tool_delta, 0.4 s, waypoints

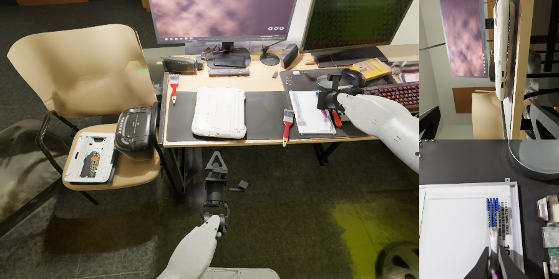R 470 664 619, 3 76 64, 100 0 -6, 10. L 16 642 329, 4 -4 100, -5 100 4, 89. Base. Camera 686, -1 84 54, 100 1 0

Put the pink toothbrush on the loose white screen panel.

R500500500500500500514 L500500500500500500501 B500500500
